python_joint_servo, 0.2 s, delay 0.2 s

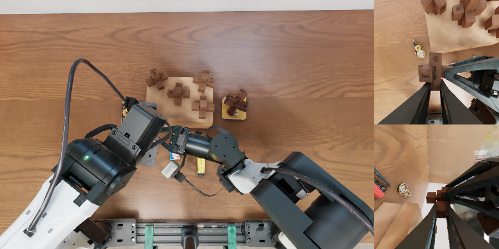R joints 41 111 29 82 -34 -96, 260 92 159, 28 96 0, -10 3 99, 17. L joints -38 75 61 -58 -12 -21, 244 122 174, 38 2 -93, -20 -97 -10, 18. Camera 145 4 705, 25 1 -97, 0 -100 -1
right.servo_j([0.718, 1.941, 0.503, 1.429, -0.588, -1.670])
right.gripper.move(0.017)
left.servo_j([-0.662, 1.317, 1.064, -1.019, -0.217, -0.362])
left.gripper.move(0.018)

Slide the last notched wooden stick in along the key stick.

right.servo_j([0.712, 1.955, 0.507, 1.442, -0.603, -1.670])
right.gripper.move(0.000)
left.servo_j([-0.671, 1.349, 1.052, -1.025, -0.219, -0.364])
left.gripper.move(0.000)
